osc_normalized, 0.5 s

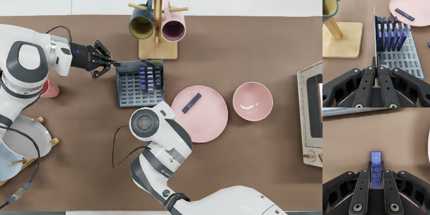R 457 35 14, 0 0 -100, -6 -100 0, 18. L 681 155 129, 1 -77 -64, -100 -1 0, 3. Camera 439 -1 854, 12 0 -99, -1 -100 0

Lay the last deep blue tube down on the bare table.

[0.000, 0.000, 0.000, 0.000, 0.000, 0.000, 0.99, 0.000, 0.000, 0.000, 0.000, 0.000, 0.000, 1.00]
